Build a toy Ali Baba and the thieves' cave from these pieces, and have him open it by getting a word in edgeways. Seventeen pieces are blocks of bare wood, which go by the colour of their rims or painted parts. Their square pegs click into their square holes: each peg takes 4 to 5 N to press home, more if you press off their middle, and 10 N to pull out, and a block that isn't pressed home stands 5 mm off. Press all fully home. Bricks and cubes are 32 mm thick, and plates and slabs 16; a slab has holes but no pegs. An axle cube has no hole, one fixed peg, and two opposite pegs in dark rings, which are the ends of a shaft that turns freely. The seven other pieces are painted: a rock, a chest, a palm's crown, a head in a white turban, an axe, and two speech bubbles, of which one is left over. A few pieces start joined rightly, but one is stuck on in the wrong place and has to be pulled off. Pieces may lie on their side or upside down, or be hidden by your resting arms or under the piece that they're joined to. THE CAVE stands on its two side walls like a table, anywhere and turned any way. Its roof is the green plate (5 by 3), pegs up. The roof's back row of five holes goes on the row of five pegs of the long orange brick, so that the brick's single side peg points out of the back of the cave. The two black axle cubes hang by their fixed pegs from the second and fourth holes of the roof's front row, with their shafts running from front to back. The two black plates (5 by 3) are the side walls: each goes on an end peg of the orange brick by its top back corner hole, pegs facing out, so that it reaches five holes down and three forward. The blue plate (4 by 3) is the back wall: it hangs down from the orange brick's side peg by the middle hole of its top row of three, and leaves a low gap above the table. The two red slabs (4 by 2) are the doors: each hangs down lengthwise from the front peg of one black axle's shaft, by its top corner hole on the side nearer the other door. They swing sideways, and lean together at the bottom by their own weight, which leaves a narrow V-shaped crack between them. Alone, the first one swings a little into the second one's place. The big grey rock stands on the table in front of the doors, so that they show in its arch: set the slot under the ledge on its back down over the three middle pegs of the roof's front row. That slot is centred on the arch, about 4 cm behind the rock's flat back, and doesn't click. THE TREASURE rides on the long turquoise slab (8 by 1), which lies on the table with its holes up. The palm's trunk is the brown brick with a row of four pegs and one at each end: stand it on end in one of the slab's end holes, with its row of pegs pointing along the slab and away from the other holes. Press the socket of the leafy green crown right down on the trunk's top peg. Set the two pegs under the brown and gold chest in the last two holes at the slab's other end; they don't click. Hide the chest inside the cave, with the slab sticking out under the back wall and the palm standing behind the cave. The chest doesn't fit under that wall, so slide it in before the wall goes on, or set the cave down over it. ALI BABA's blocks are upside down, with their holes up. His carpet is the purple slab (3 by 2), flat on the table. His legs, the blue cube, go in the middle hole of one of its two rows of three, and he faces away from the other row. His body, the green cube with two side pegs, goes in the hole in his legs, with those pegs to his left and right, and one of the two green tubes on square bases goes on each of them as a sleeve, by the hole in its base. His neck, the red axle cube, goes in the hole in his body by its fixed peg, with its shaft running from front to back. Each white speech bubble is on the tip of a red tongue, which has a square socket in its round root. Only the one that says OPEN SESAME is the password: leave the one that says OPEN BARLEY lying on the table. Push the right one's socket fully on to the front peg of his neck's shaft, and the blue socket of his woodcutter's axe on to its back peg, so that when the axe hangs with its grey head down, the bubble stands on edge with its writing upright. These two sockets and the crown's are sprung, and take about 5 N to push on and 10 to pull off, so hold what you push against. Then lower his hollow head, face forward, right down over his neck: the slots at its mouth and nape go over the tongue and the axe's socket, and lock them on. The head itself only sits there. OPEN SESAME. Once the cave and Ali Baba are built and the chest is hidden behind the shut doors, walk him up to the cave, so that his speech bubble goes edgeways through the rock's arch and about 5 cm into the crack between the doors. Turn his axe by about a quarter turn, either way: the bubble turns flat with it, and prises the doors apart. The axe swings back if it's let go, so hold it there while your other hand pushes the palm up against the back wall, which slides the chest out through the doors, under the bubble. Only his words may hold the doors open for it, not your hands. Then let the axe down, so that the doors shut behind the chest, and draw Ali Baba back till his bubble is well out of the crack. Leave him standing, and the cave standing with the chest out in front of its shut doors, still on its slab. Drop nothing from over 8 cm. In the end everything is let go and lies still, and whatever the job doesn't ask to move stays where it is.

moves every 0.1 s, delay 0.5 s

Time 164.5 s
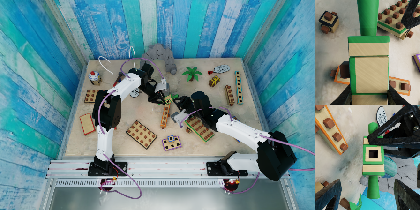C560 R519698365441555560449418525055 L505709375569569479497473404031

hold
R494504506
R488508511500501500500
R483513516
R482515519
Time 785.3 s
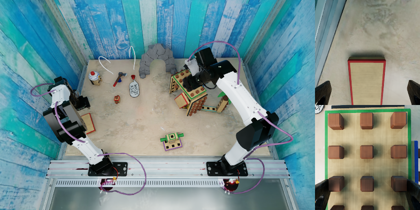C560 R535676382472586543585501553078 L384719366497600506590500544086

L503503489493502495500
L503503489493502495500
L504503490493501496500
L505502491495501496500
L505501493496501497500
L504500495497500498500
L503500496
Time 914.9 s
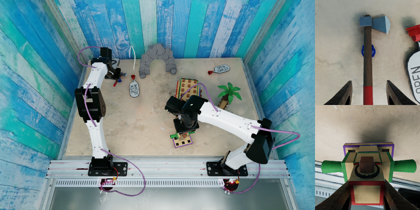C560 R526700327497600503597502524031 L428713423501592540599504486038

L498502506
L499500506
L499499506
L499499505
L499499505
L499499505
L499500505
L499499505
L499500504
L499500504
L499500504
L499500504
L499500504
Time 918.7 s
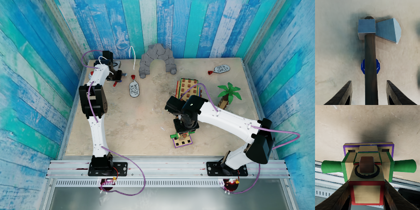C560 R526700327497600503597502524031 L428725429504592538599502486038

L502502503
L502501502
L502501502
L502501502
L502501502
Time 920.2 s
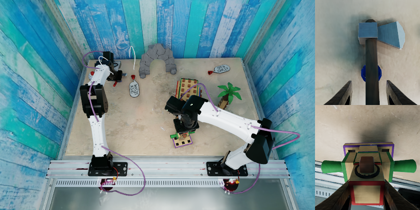C560 R526700327497600503597502524031 L428727430504592539599501488038

L501500500500500500487
L501500500500500500487
hold
hold
hold
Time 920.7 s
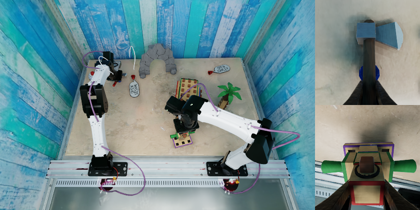C560 R526700327497600503597502524031 L428727430505592539599500488014

hold
R501497506500499503490 L500490499
R502495511500499507490 L500479499
R501490518500498512490 L500466498
R498486522501496516490 L501458495
R490482522502494521490 L506456486500501502490
R482480521503492524490 L510458477500502504490
R479481516503492521490 L509462475500502504490
R475483513503492521490 L513448473503503506490
R473484510502492521490 L514439473506504507490
R471486509500492521490 L513437470506504508490
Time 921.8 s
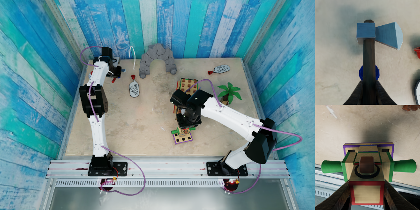C560 R528700333490600500597509521031 L428719432504591542599501488014

R476488507501494517490 L508450475505503507490
R477490504500494516490 L507455474504503507490
R477492502499494515490 L508458470504504508490
R477494502498494516490 L511455465504505509490
R481496501498495514490 L510457469504504508490
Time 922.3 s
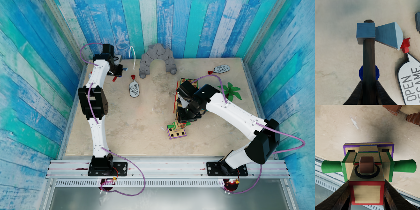C560 R524696338471596498592529526031 L433709427505591542599502484014

R483497500498495513490 L511452470506505508490
R486498498498495512490 L510454468506506508490
R487500496497495512490 L511454464506507509490
R489501496497495511490 L508461468505506508490
R491501496498495510490 L509460467506506508490
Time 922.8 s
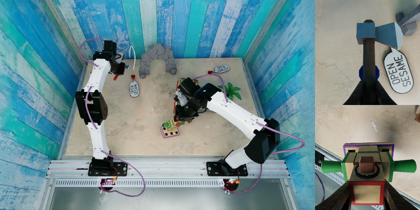C560 R518694339456589494585544529031 L440695420504588546598507480014

R491499495498495511490 L510461465506507508490
R492499495498495511490 L512460461507508509490
R493498495499496510490 L509464466506507508490
R493497496500496509490 L509463466507507508490
R493496495500496509490 L508464465507508508490
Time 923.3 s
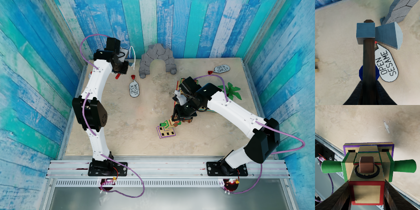C560 R515693338448585489580552529031 L447683413505585552596511473014

R494495496501496509490 L511464461508509508490
R495496496501497509490 L508468465507508508490
R495495496501497508490 L508467464508508507490
R495494497502498507490 L508468464508509507490
R495492497502498507490 L510467459508510508490
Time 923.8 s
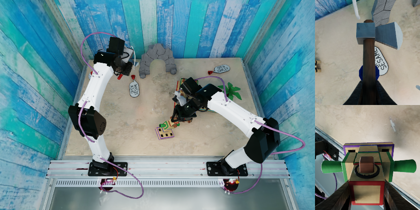C560 R515694338445582486577557529031 L454674405507583556593515466014

R495493497502498507490 L507471465507508507490
R496493497502498506490 L506471464508509507490
R496493497502498506490 L506472463508510507490
R496493497502498506490 L509471459509512507490
R496493497502498506490 L505474464509510506490
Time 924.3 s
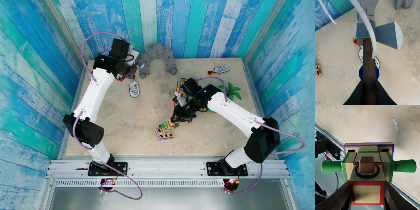C560 R514695337443581484575559529031 L463664393512579560587521455014

R496493497502498506490 L504475464509510506490
R496494497502498506490 L505476463509511507490
R497496498501498504490 L509476459510513507490
R498498499 L504479466509510506490
L501479466509510505490
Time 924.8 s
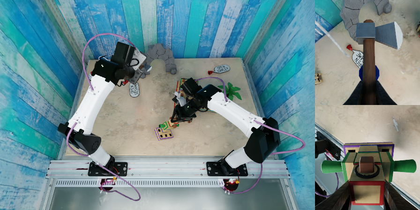C560 R514695337443580485575559529031 L471656383519576562580525445014

L502479465510511506490
L506479462510513506490
L508478458511515506490
L506478458512516505490
L503480463511514505490
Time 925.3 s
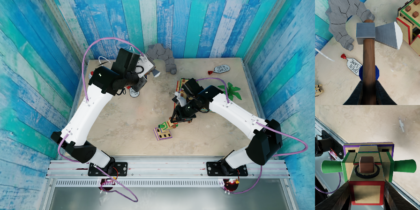C560 R513693336439578485572562531031 L479649371529571564568531434014

L503482463512515505490
L505484463512515506490
L503486468511513505490
L503487467512514505490
L503487467513515505490
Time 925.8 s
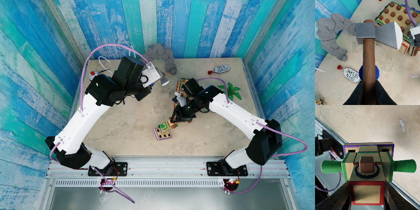C560 R513693336439578484572562532031 L488643356541567561551538423014

L500487471512513505490
L503490471512514505490
L505492471513514506490
L502492475512512505490
L504496475513512506490
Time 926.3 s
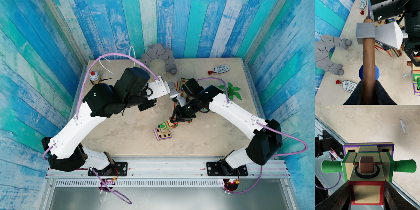C560 R513693336439578484571562532031 L495640344551565556533545417014

L506499476514512507490
L505501479513510507490
L509506481514510508490
L512511484515509509490
L513513486515508509490
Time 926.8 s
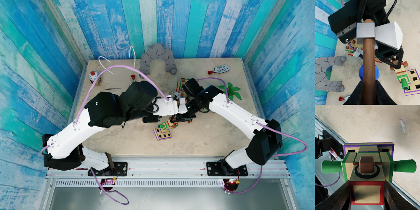C560 R513693336439578484571562532031 L503640330560564548510553416014

L517516487516507510490
L518518490518506509490
L517516492517505508490
L517520495518504509490
L517522498520502509490
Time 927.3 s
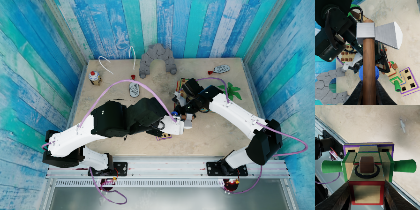C560 R513693336439578484571562532031 L510644317561567542486562423014

L513520499519501508490
L511524501520500509490
L509525504522499509490
L506520506520498507490
L504524508522498509490
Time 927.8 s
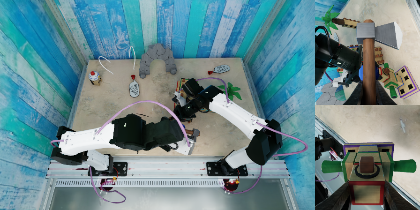C560 R513693336439578484571562532031 L517654311556570544468567433014

L503525511524497509490
L500519511521497507490
L497522513523496509490
L494523515525496509490
L490526517528495511490
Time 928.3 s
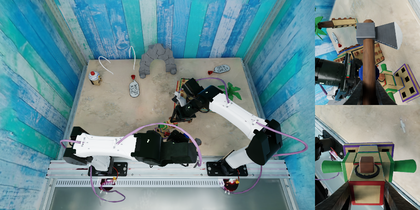C560 R513693336439578484571562532031 L522668307547571553454571446014

L488525518528496512490
L490511516523496507490
L489503516522497505490
L489500515521497504490
L488501514520498505490
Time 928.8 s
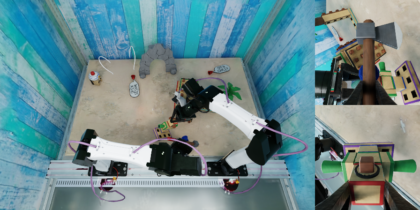C560 R513693336439578484571562532031 L523682308536565567444572459014

L487502513519498506490
L487499512518499506490
L487497512517499505490
L488495510516499505490
L489493512514499504490
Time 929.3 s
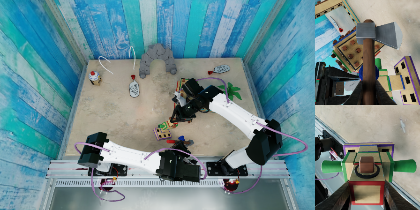C560 R513693336439578484571562532031 L521692311528556578438572470014

L489490513513499503490
L488490515512500503490
L487488516511499503490
L488486514511499502490
L488482514510498500490
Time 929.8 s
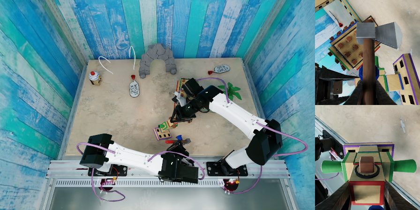C560 R513693336439578484571562532031 L519696313525551582435572475014

L488483512510498500490
L487483512510498501490
L486483512510498501490
L486483512510498501490
L486483512510498501490
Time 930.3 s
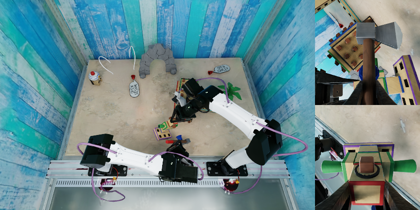C560 R513693336439578484571562532031 L519697314525550583433571477014

L486483512510498501490
L486483512510498501490
L486483512510498500490
L486483512510498500490
L486483512510498500490
L486482512510498500490
L486481512510498500490
L486481512510498500490
L486481512510497500490
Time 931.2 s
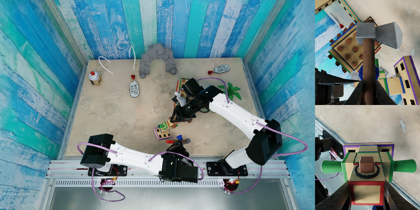C560 R513693336439578484571562532031 L520698314525550583433571478014

L486481512510497500490
L486481512510497500490
L486481512510497500490
L486481512510497500490
L486481512510497500490
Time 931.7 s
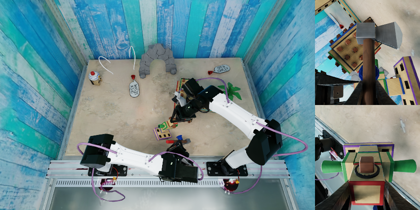C560 R513693336439578484571562532031 L520698314526550583433571478014

L486482511509498500490
L489485509508498500490
L493490506506499501490
L495495504505499502490
L495496503504500503490
L496496503504500503490
L496496503504500502490
L496496503504500502490
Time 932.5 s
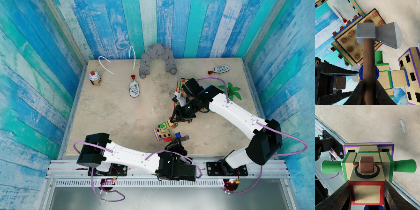C560 R513693336439578484571562532031 L517694316525546585435573480014

L496497503504499502490
L496496503504499502490
L496496503504499502490
L497496503504499502490
L497496503504499501490
L497496503504499501490
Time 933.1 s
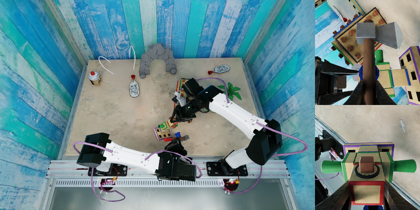C560 R513693336439578484571562532031 L517694316525545586434573481014

L497496503504499501490
L497496503504499502490
L497496503503499502490
L497497502503500501490
L498497502
L498497502
L497497502
L497497502
L497497502
L498497502
L498497502
L498497501
L499497501
L499497501
L499497501
L499497501
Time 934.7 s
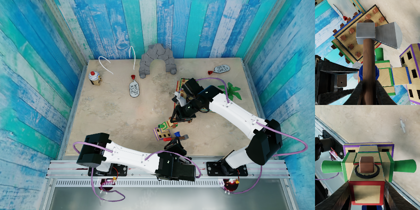C560 R513693336439578484571562532031 L517694317524544586434573482014

L499497501
L499498501
hold
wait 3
L500500501500500498490
L499498502501499496490
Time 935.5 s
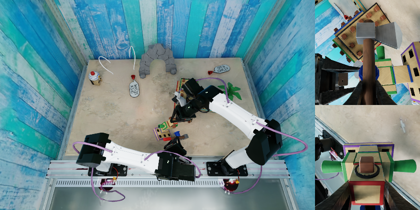C560 R513693336439578484571562532031 L516693317524543587434573483014

L500497502501499494490
L502496503501499493490
L502496503500500492490
L503496504500500492490
L503496505500500493490
L504496506500500494490
L504497505500500495490
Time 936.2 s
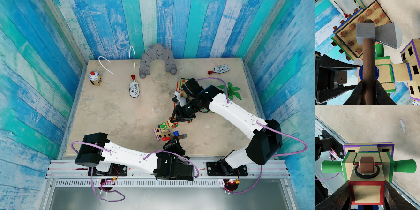C560 R513693336439578484571562532031 L515693318525541588435574484014

L504498504500500496490
L505498502500500496490
L505498501500500497490
L504498500500500497490
L504498500499500497490
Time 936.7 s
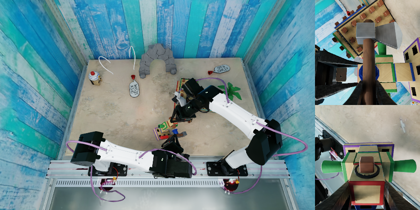C560 R513693336439578484571562532031 L514692320526540588438577484014

L504499500499500497490
L504499500499500497490
L504499500499500496490
L504499499499500496490
L504499499499500497490
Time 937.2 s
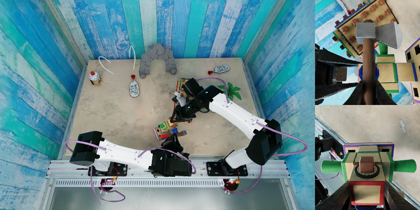C560 R513693336439578484571562532031 L514692321526539588438577484014

L505499499499500497490
L504499499499500497490
L504498499499500497490
L504499499499500497490
L504499499499500497490
L505499499499500497490
L504499499499500497490
L504499499499500497490
L505499499499500497490
L505499499499500497490
L504498499499500497490
L505498499499500497490
L505499499499500497490
L504499499499500497490
L504499499499500497490
L504499499499500497490
L504499499499500497490
L505499499499500497490
L504499499499500497490
L504499499499500497490
L504499499
L504499499
L503499499
L503499500
L503499500
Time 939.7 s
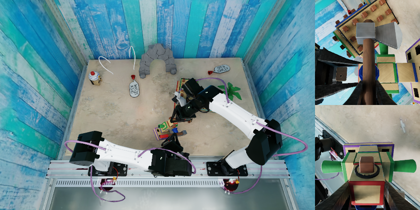C560 R513693336439578484571562532031 L514692321527539588439578484014

L503499500
L502500500
L502500500
L502500500
L502500500
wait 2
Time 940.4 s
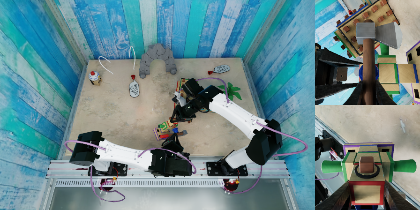C560 R513693336439578484571562532031 L515692321527538588440578484014

hold
hold
hold
hold
hold
L501502500500500501490
L501502500
hold
hold
L501502500
L501502500
hold
L501501499
L501501499
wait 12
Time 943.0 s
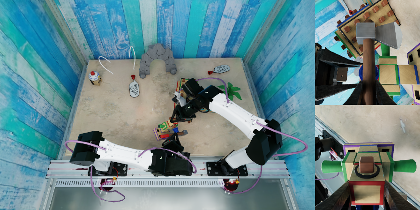C560 R513693336439578484571562532031 L515692321527538588441579484014

hold
hold
L499500502
L499500504500499499490
L498500505
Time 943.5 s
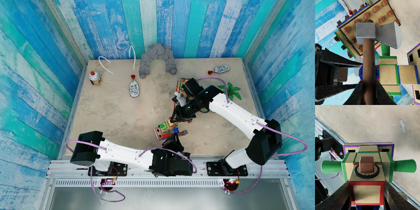C560 R513693336439578484571562532031 L515692321527538588440578484014

L498500506500498499490
L497500507
L497500507500498499490
L498500505
L499500503
L499500502
L499500502
L499500502
L499500502
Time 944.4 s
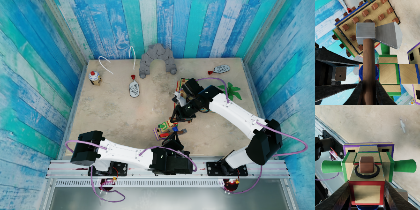C560 R513693336439578484571562532031 L514692322525539589440578483014

L499500502
L499500502
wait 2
R502501496498500499490 L497499504501500500490
R503502492496499498490 L495498506502500501490
R505503488494499498490 L492497508504500502490
R506504483492499497490 L490496508505501502490
R507504480491498496490 L487494510505501503490
R509505476489498496490 L484493513506500503490
R511506473487498495490 L482492515507497504490
R512507469485498494490 L481491517507495504490
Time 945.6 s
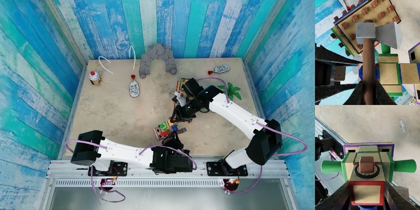C560 R513693336439578485571562532031 L514692324524538589440578483014

R513507470485498494490 L482492515507495504490
R514508466484498493490 L480491516508494504490
R515508463482497492490 L479490518508493504490
R516508461481497492490 L477490519508492505490
R517508458480497491490 L476489520509491505490
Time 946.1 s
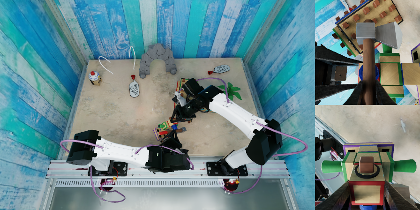C560 R513693336439577484571563531031 L513692325527537589440578486014

R518509455479497491490 L474488522510491505490
R519509452477496490490 L472487524510490506490
R519509452477496490490 L472487523510490505490
R519509452477496490490 L473488523510490505490
R519509452477496490490 L473488522511489505490
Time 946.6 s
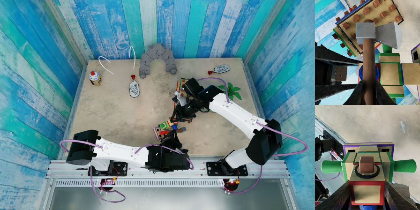C560 R513693337439577484571563531031 L513692325528537589439578486014

R519509452477496490490 L473488522511489505490
R519509452477496490490 L473487522511489505490
R519509452477496490490 L473487522511489506490
R519509452477496490490 L473488522511489506490
R519509452477496490490 L473488522511489506490
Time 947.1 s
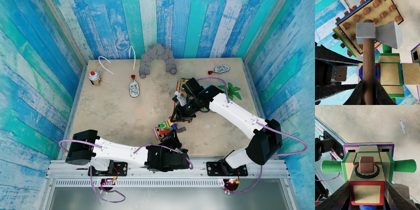C560 R513693337438577485571563531031 L513692325528537588439578486014

R519509452477496490490 L473488522511489506490
R519509452477496490490 L473487522511489506490
R519509452477496490490 L473488522511489506490
R519509452477496490490 L473488522511489506490
R515507462482497492490 L478490518509492504490
R512506470485498494490 L483492514507493504490
R510505476488498495490 L486494511506494503490
R507504480490498496490 L489495509505495502490
R507503481490498496490 L489495509505495502490
R506503485492499497490 L491496507504496502490
R504502488494499497490 L492497506503497502490
R503502490495499498490 L494497504502497501490
R502501493496499499490 L495498503
R501501496497500499490 L497499502501499501490
R500500499499500500490 L498499501
R499500499 L499499500501500501490
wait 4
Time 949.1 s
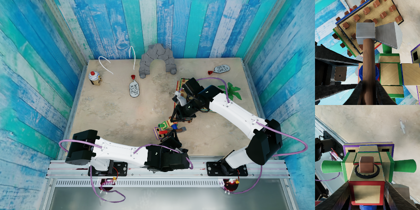C560 R513693337438577485571563531031 L513692325528537588440579486014

L499499500501500501525
L499499500501500501525
L499499500501500501520
R500497499
R500496499
R500496499
R500496499
R500496499
R500496499
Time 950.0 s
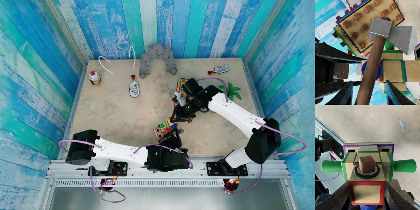C560 R513694337439578484572563530031 L513692325528536589440579487037

R500496500
R500496500
R500496500
R500496500
R500496500
R500496500
R499496499
R499497499
R499497500
R499497500
R499497500
R499497500
R499497500
